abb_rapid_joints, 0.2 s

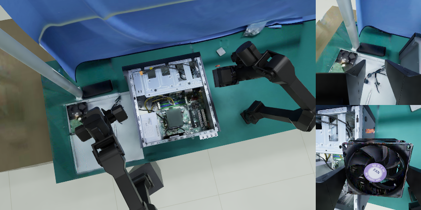R joints 16 67 82 -85 -7 36, 208 -229 255, 30 21 -93, -28 -92 -29, 78. L joints -4 70 76 -48 -1 0, 345 294 275, 73 -3 -68, -5 -100 -1, 28. Camera 134 168 1140, 13 -10 -99, -52 -85 1
T_ROB_R: MoveAbsJ [16.3,67.2,82.1,-84.5,-6.8,36.1], vmax, fine, tool0;
T_ROB_R: g_MoveTo 77.9;
T_ROB_L: MoveAbsJ [-3.7,70.5,75.7,-48.3,-1.3,-0.2], vmax, fine, tool0;
T_ROB_L: g_MoveTo 28.5;

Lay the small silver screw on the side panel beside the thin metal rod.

T_ROB_R: MoveAbsJ [2.8,67.0,77.6,-84.5,-7.1,22.1], vmax, fine, tool0;
T_ROB_R: g_MoveTo 36.7;
T_ROB_L: MoveAbsJ [-11.9,71.5,79.8,-60.0,-3.1,1.0], vmax, fine, tool0;
T_ROB_L: g_MoveTo 34.0;
